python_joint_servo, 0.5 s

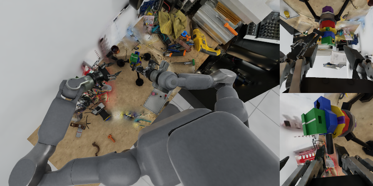R joints -33 55 -24 128 115 25 72, 430 20 193, 62 37 -70, -47 -54 -70, 24. L joints -28 -19 75 -108 122 -12 -39, 454 118 259, 23 -77 -59, 97 26 4, 60. Camera 172 95 1094, 11 -5 -99, -39 -92 0
right.servo_j([-0.577, 0.960, -0.423, 2.242, 1.999, 0.437, 1.248])
right.gripper.move(0.024)
left.servo_j([-0.492, -0.330, 1.309, -1.877, 2.132, -0.205, -0.675])
left.gripper.move(0.060)

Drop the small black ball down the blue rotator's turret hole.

right.servo_j([-0.711, 0.740, -0.309, 2.352, 2.145, 0.348, 1.007])
right.gripper.move(0.065)
left.servo_j([-0.485, -0.378, 1.324, -2.100, 2.048, -0.516, -0.385])
left.gripper.move(0.036)
